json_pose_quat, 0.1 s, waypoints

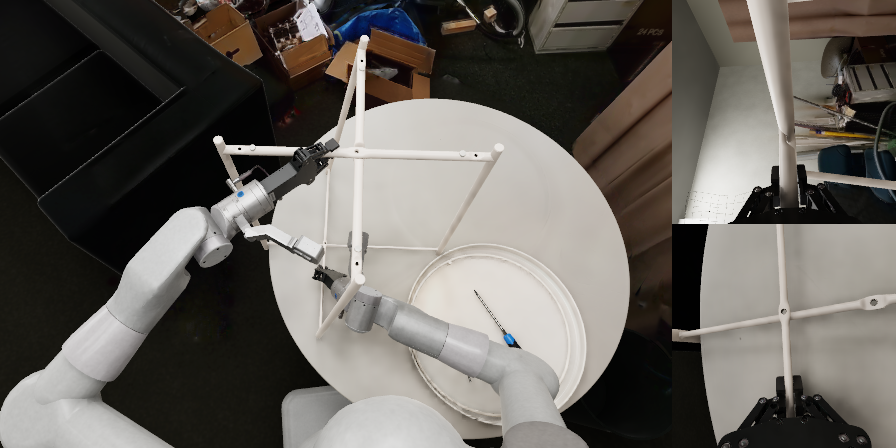R 461 46 31, 61 29 -74, -14 -88 -46, 7. L 531 13 486, 51 -86 5, 5 -3 -100, 16. Camera 128 49 1113, 39 -4 -92, -11 -99 0
{"right": {"position": [0.461, 0.046, 0.031], "rotation": [0.203, -0.922, 0.141, -0.297], "gripper": 0.007}, "left": {"position": [0.531, 0.013, 0.486], "rotation": [0.200, -0.173, 0.667, -0.697], "gripper": 0.016}}

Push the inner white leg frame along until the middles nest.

{"right": {"position": [0.459, 0.042, 0.031], "rotation": [0.242, -0.911, 0.151, -0.298], "gripper": 0.000}, "left": {"position": [0.531, 0.014, 0.485], "rotation": [0.200, -0.175, 0.666, -0.697], "gripper": 0.000}}
